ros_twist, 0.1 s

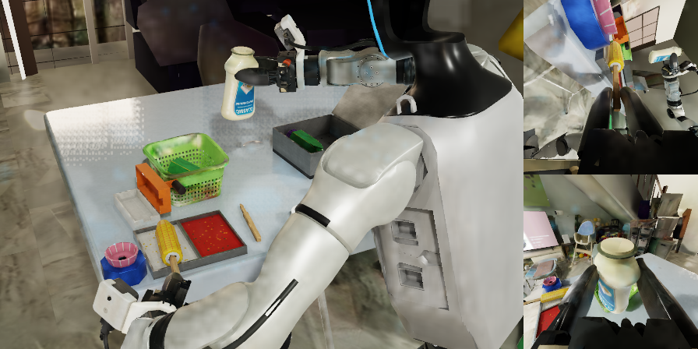R 407 -116 227, 82 57 -8, 57 -82 -1, 51. L 267 177 28, 59 -79 -16, -19 -32 93, 9. Camera -261 594 571, 58 -66 -48, -75 -66 0

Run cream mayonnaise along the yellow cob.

right_twist: {linear: {x: 0.014, y: -0.081, z: -0.107}, angular: {x: -0.04, y: 0.15, z: -0.59}}
right_gripper: {position: 0.011}
left_twist: {linear: {x: 0.000, y: 0.000, z: 0.000}, angular: {x: 0.58, y: -0.38, z: 0.04}}
left_gripper: {position: 0.000}
